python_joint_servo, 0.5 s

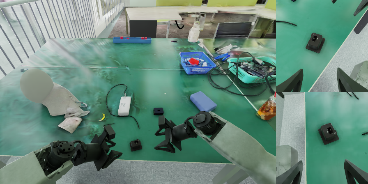R joints -23 -43 39 116 -17 -45 52, 468 -25 91, 8 74 -67, 99 -14 -3, 62. L joints -2 63 -20 -132 47 42 15, 425 146 102, 41 -65 -64, -83 -56 3, 51. Torso joints -450. Base. Camera 155 61 624, 77 0 -64, -1 -100 0
right.servo_j([-0.405, -0.757, 0.677, 2.028, -0.301, -0.786, 0.908])
right.gripper.move(0.062)
left.servo_j([-0.043, 1.103, -0.349, -2.298, 0.821, 0.727, 0.259])
left.gripper.move(0.051)
torso.move(-0.450)
base.move(0.000, 0.000, 0.000)

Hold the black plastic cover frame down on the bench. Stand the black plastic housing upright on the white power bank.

right.servo_j([-0.594, -0.693, 0.860, 1.805, -0.255, -0.576, 1.100])
right.gripper.move(0.063)
left.servo_j([0.221, 1.058, -0.604, -2.093, 0.626, 0.579, 0.580])
